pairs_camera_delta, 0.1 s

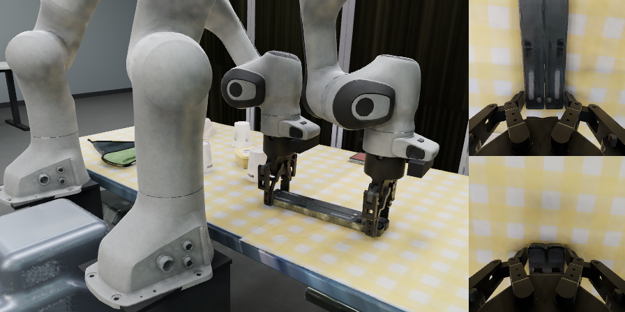R 292 138 804, 0 95 31, -61 24 -76, 61. L 102 94 943, -1 95 31, -61 24 -75, 64. Camera 392, 0 -95 -31

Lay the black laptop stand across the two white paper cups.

R: position x=+1 y=-1 z=+0 grip=-41 | L: position x=+1 y=-1 z=-1 grip=-41
